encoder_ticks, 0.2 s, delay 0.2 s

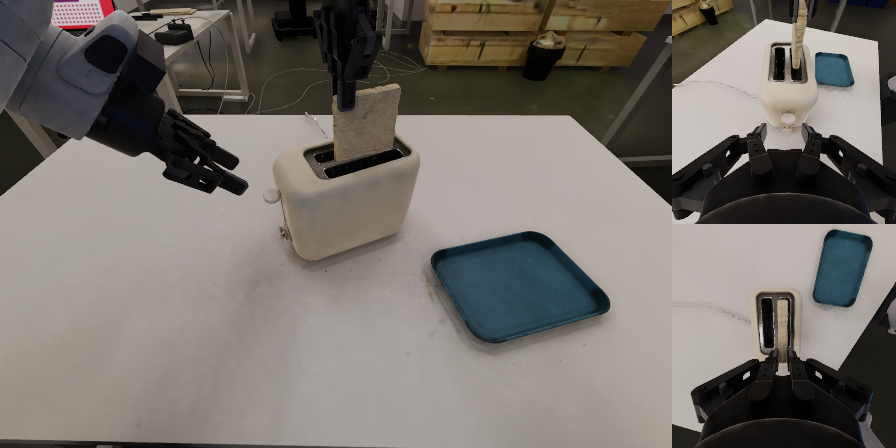R joints 17 -9 15 -133 3 124 50, 410 12 272, -1 0 -100, -91 -41 1, 13. L joints -24 -22 27 -167 -64 148 79, 369 166 178, 27 -61 -74, -91 -41 0, 55. Camera 22 14 429, 70 2 -71, 2 -100 -1
2238,1948,2222,534,2086,3464,2622,13,1770,1798,2351,148,1315,3730,2942,55

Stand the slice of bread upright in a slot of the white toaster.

2239,1981,2226,493,2080,3541,2628,13,1770,1798,2351,148,1315,3730,2942,55
